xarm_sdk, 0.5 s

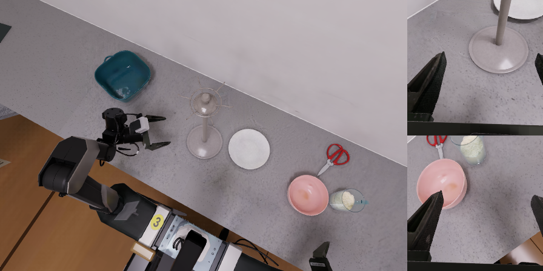R 180 -381 235, 74 -36 -57, -58 -77 -26, 88. L 311 265 161, 62 -71 -34, -75 -66 -1, 88. Camera 128 7 990, 27 14 -95, 46 -89 0
right.set_servo_cartesian([180.4, -381.1, 234.6, -155.0, -51.4, -56.6])
right.set_gripper_position(850)
left.set_servo_cartesian([310.8, 265.0, 160.5, -177.8, -70.4, -50.8])
left.set_gripper_position(845)

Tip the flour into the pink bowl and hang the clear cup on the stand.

right.set_servo_cartesian([259.8, -395.9, 225.8, -170.7, -45.4, -66.1])
left.set_servo_cartesian([310.6, 264.8, 160.7, -178.0, -70.4, -50.6])
left.set_gripper_position(848)
